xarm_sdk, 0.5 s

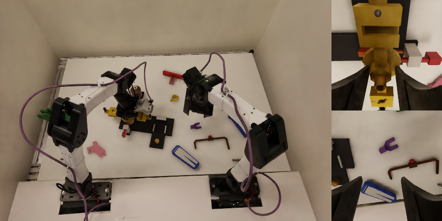R 281 -166 146, 32 -6 -94, -21 -98 -1, 63. L 325 140 79, -7 -25 -97, -98 21 2, 41. Camera -169 -24 945, 51 -1 -86, -4 -100 -1
right.set_servo_cartesian([280.9, -166.2, 146.4, -179.7, -19.3, -11.9])
right.set_gripper_position(650)
left.set_servo_cartesian([324.6, 140.5, 78.6, 178.8, -14.8, -101.9])
left.set_gripper_position(427)

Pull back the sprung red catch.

right.set_servo_cartesian([280.9, -166.2, 146.7, -179.6, -19.3, -12.0])
right.set_gripper_position(654)
left.set_servo_cartesian([327.4, 143.3, 145.0, 179.9, -15.2, -102.0])
left.set_gripper_position(426)
